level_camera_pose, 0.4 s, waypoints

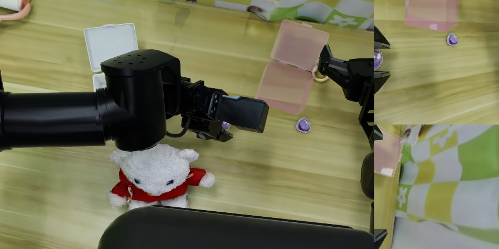R 301 769 262, -1 60 80, 100 0 1, 107. L 76 846 132, 46 88 -10, -28 4 -96, 32. Camera 920, 0 99 15, 100 0 0
R575692316499560580600500501107 L519712283546588490472504404032

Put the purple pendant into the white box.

L498707291531592478430507429021
